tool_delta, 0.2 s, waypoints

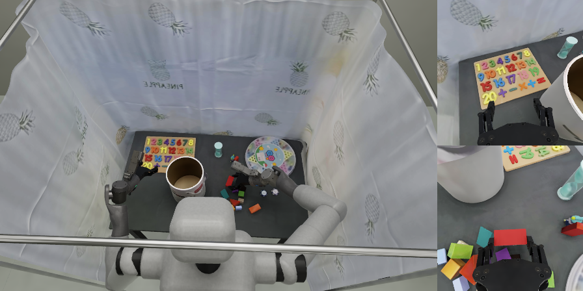R 72 1295 584, -66 71 25, 35 0 94, 60. L -339 1155 605, 23 58 78, 96 1 -29, 72. Camera 1366, 0 85 53, 100 0 0

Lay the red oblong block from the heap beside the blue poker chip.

R487508483508503497485
